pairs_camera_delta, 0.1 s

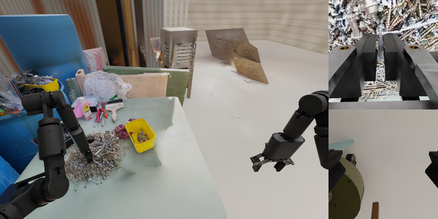R 432 257 607, 3 80 59, 100 -2 -2, 78. L -365 239 689, 0 82 58, 74 39 -55, 7. Base. Camera 626, 0 -82 -58

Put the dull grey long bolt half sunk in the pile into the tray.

L: position x=-2 y=-16 z=-10 rotation rx=+0.0 ry=-0.1 rz=-0.2 grip=-7 | base forward=+0 left=+0 turn_left=+0.0
